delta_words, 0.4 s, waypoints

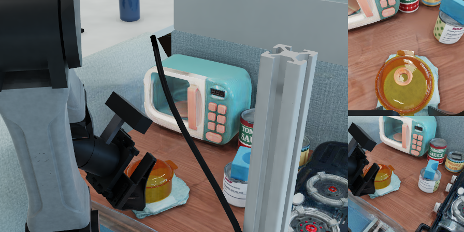R -82 493 606, 58 66 47, 59 6 -81, 74. Camera 511, 0 48 88, 100 0 0

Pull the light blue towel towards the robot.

R right 1 down 10 near 18 tipnear 4
